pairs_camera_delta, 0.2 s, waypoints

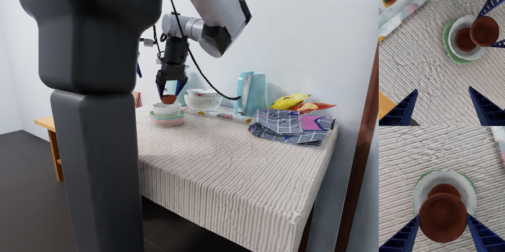R -88 -129 976, -26 77 59, 80 -18 58, 73. L -221 -232 1046, 38 90 22, 21 15 -97, 80. Camera 294, 0 -95 -30

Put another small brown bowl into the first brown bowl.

R: position x=-7 y=+20 z=+24 rotation rx=-0.1 ry=+0.1 rz=-0.1 grip=-41 | L: position x=+0 y=+0 z=+0 rotation rx=+0.1 ry=+0.0 rz=+0.1 grip=+1
